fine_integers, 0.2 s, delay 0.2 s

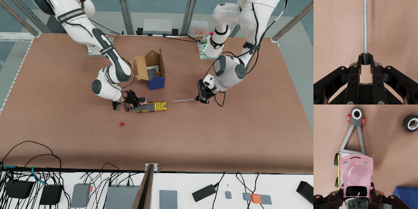R 540 -106 95, -10 43 -90, -96 -28 -3, 46. L 511 331 104, 2 -26 -96, -99 -12 1, 20. Camera 839 28 932, -32 0 -95, -2 100 1
53994,-10645,9500,-22468,16801,4962,4586,51090,33082,10430,21996,-19527,2853,2016

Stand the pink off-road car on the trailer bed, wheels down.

55588,-5650,8313,-20531,18198,5484,540,51081,33099,10426,21997,-19535,2848,1
